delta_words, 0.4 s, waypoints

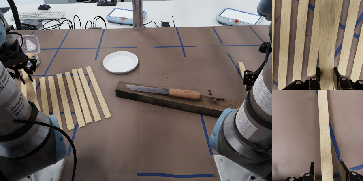R 437 514 498, 8 96 28, 96 0 -28, 45. L -460 498 561, 0 100 -1, -85 -1 -52, 24. Camera 601, -2 71 70, 100 3 0

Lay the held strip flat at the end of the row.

R right 2 down 4 tipaway 0 open 1 L left 128 down 40 near 38 cw 7 close 23
